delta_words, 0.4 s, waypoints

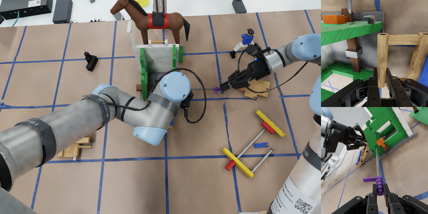R 214 731 403, -87 39 -31, 2 64 77, 15. L -65 732 353, -26 91 32, -2 32 -95, 16. Camera 791, -5 91 40, 100 5 0

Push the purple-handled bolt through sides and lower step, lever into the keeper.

R right 0 close 15 L away 5 tipaway 0 close 16
